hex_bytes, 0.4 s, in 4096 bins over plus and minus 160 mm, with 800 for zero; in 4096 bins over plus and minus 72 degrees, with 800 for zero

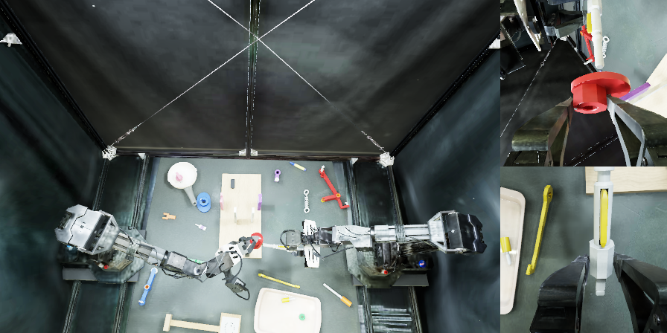R 178 1137 229, -49 87 0, 2 1 100, 22. L 36 1046 241, 77 43 48, -48 88 -1, 34. Camera 1249, 2 90 43, 100 -2 0

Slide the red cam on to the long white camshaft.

800800800800800800FFF7FC80D8018007F2803FFF
